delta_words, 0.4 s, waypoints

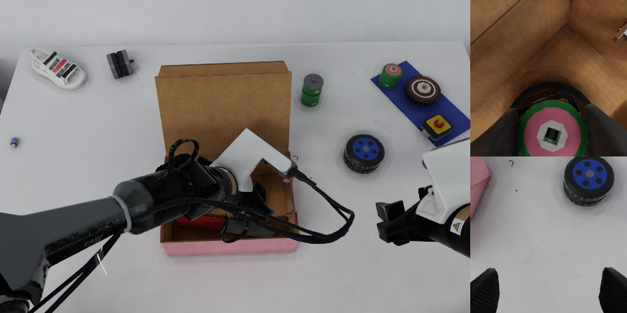R 221 539 227, -18 80 58, 95 -1 30, 59. L 6 648 302, 33 86 38, 76 0 -65, 38. Camera 706, -2 87 49, 100 2 0

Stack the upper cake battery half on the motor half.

R tipaway 0 open 1 L up 3 away 1 tipaway 0 open 15
